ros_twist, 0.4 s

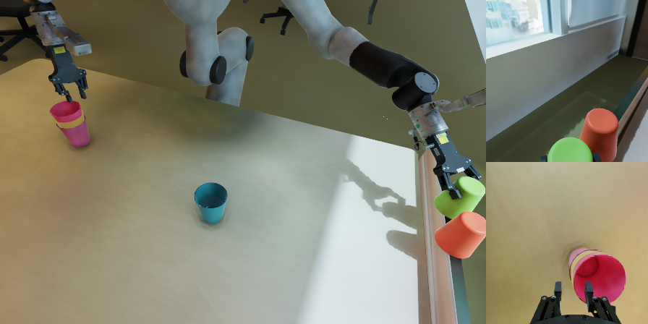R 404 -196 144, 21 20 -96, 93 -34 13, 31. L 361 813 139, 69 59 -42, 65 -76 0, 61. Camera 919 454 619, -67 -19 -72, -33 94 5

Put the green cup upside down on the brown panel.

right_twist: {linear: {x: 0.009, y: 0.003, z: -0.024}, angular: {x: 0.00, y: -0.01, z: 0.00}}
right_gripper: {position: 0.030}
left_twist: {linear: {x: 0.000, y: 0.004, z: -0.030}, angular: {x: 0.00, y: 0.00, z: 0.00}}
left_gripper: {position: 0.050}
